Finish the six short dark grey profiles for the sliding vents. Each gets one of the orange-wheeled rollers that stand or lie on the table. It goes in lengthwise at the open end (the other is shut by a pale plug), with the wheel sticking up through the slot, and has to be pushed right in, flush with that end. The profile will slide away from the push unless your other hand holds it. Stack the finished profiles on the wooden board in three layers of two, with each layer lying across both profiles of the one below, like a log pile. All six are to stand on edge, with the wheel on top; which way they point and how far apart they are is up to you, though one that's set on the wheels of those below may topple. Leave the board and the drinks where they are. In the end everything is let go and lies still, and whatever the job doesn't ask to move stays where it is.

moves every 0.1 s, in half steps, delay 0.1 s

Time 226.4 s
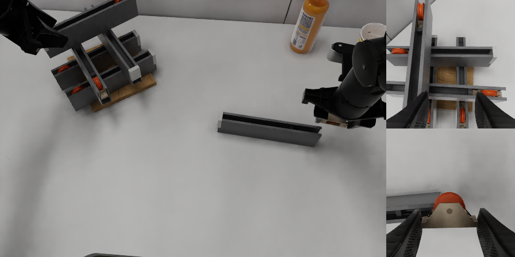C562 R565649330505599515596499473049 L443621359552577537557500418042

R505496443504518500490
R506496435504520502490
R507498421504524502490
R505498443504518500490
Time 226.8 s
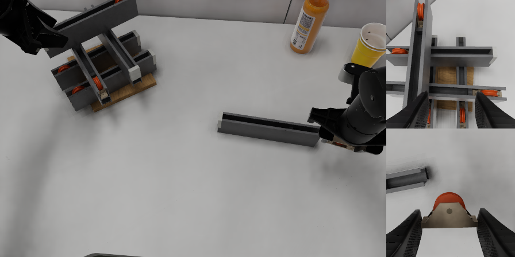C562 R566648319507599515593499462049 L443621359552577537557500418042

R505498443502518500490
R506498435502520500490
R507498423502524500490
R506510431502524500490
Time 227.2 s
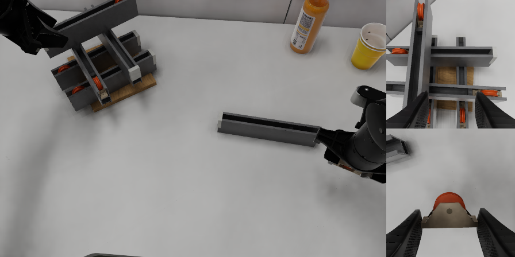C562 R567648308509598515588499452049 L443621359552577537557500418042

R505520443502524500490
R503532468502520500490
R503538486504516500490
R500542500504514502490
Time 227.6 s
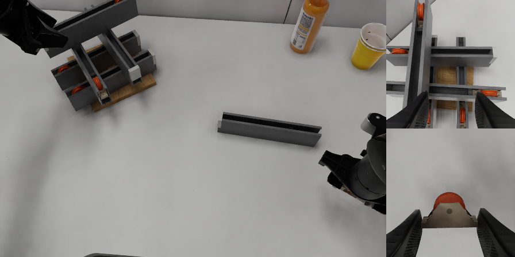C562 R568651299512598513581498441049 L443621359552577537557500418042

R500548502502512500490
R500550502500512500490
R500548500500512500490
R500536500500508500490
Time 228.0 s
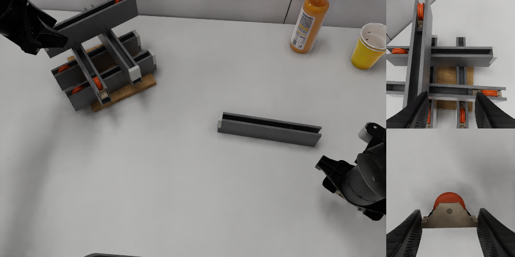C562 R568658299513598514577499436049 L443621359552577537557500418042

R500530500500506500490
R500528500498506500490
R500526498498506500490
R500526498
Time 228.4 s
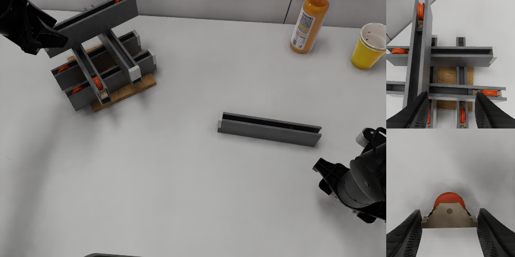C562 R568662299513598514574500432049 L443621359552577537557500418042

R500522496498504500490
R502522498
R502522496498504500490
R502518498
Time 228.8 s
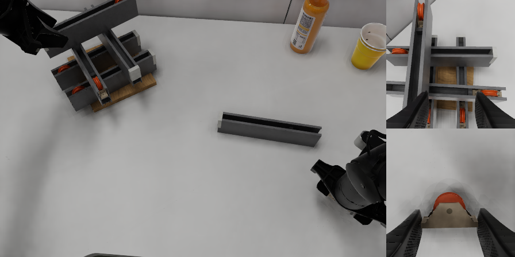C562 R568665299513598514572500431049 L443621359552577537557500418042

R502512496
R502508496
R502508496
R502508496
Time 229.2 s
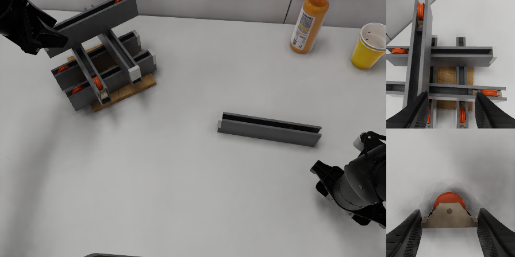C562 R568666299513598514571500430049 L443621359552577537557500418042

R502508496
R502508496
R502506496
R502506496
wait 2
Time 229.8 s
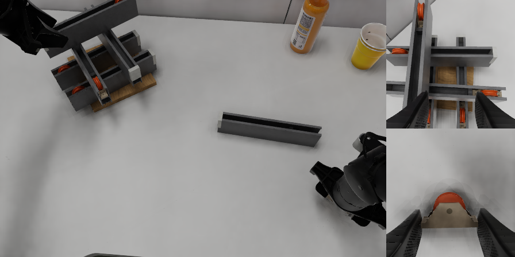C562 R568666299513598513572500430049 L443621359552577537557500418042

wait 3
R500504500
R500508500
R500510500
R500512500
R500512500
R500512500
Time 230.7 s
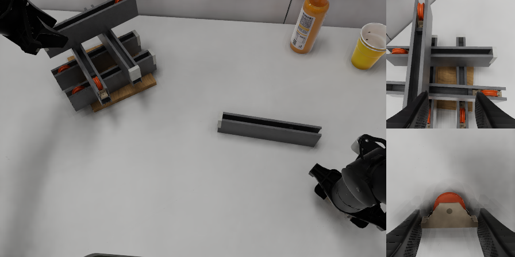C562 R568668299514598513572499430049 L443621359552577537557500418042

R500500500
R500500500
hold
hold
R500500498500500500520
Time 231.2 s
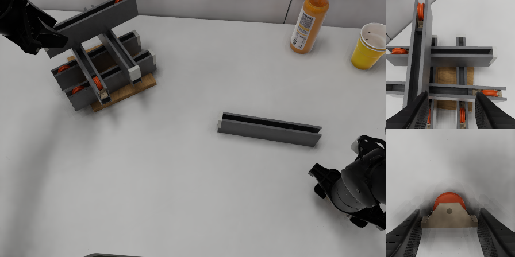C562 R568668299514598514572500430049 L443621359552577537557500418042

R500500498500500500520
R500500498500500500517
hold
hold
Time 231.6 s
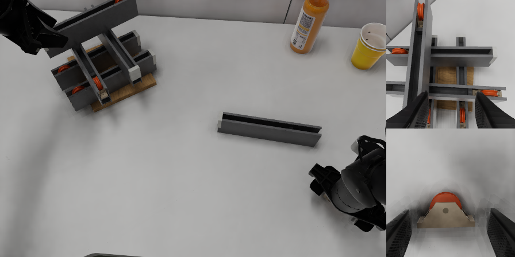C562 R568668299514598513572500430068 L443621359552577537557500418042

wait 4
R500484502
R500468502
R500450502495500507500
R498438502489500511500
R498450502480502522500
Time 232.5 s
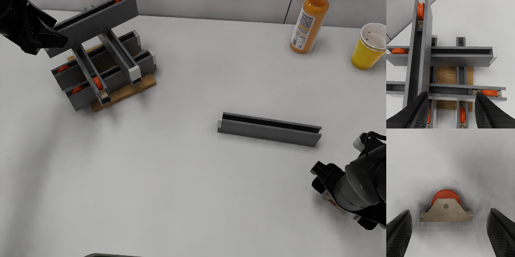C562 R568664299512598513572500431068 L443621359552577537557500418042

R498468500473502531500
R498482500467500535500
R496490498463498539500
R496492498463498539500
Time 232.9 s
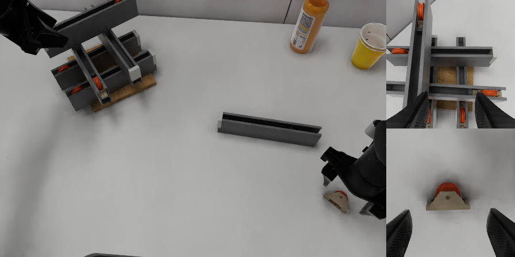C562 R568660300497600498571501429068 L443621359552577537557500418042

R496490498463498539500
R494490499471498533500
R494490499478500526500
R494492499487500515500
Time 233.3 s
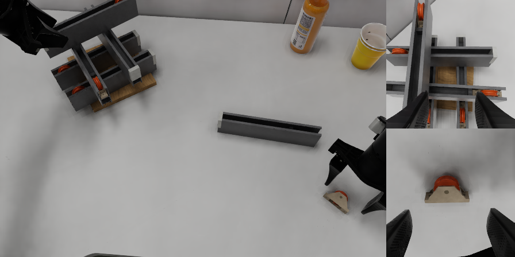C562 R569659300480596480571501430068 L443621359552577537557500418042

R496494500493500509500
R496494500497500506500
R498494502
R498494502
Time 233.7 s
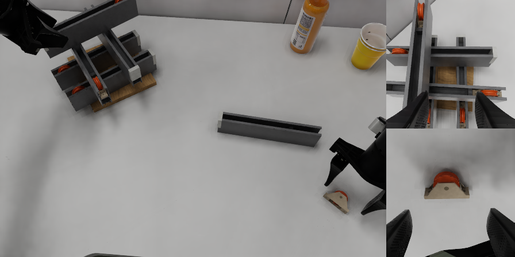C562 R568659299476594477571501430068 L443621359552577537557500418042

R498494502
R496494502
R496494502
R498496502
